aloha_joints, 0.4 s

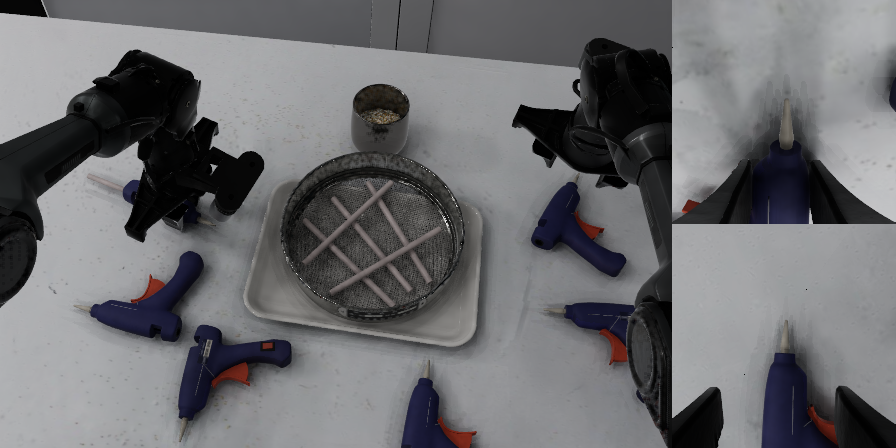R joints 10 141 -125 -6 59 32, 568 -229 78, 35 -9 -93, -33 -94 -3, 52. L joints -12 134 -105 6 63 82, 470 222 19, 9 10 -99, -96 26 -6, 29. Camera 4 -47 718, 56 10 -82, 17 -98 0
[-0.211, 2.347, -1.834, 0.102, 1.091, 1.435, 0.28, 0.176, 2.469, -2.189, -0.100, 1.029, 0.563, 0.49]

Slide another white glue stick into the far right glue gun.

[-0.211, 2.353, -1.825, 0.088, 1.060, 1.428, 0.50, 0.168, 2.480, -2.228, -0.073, 1.082, 0.571, 0.50]
